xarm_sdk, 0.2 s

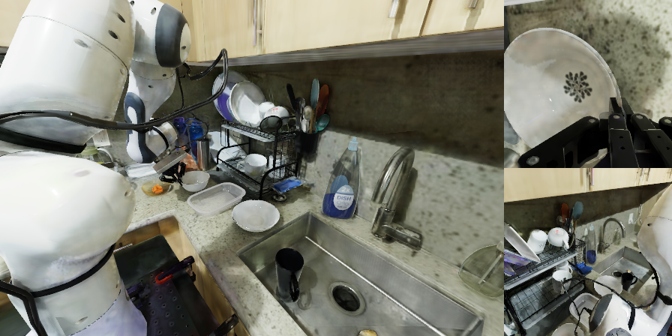R 370 487 56, 38 -1 -92, -92 4 -38, 4. Camera 56 -327 507, 63 66 -41, 73 -68 2
arm.set_servo_cartesian([369.7, 486.5, 56.4, -157.4, 0.1, -92.5])
arm.set_gripper_position(39)

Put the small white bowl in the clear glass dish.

arm.set_servo_cartesian([367.9, 481.8, 110.8, -157.4, 0.1, -92.8])
arm.set_gripper_position(0)
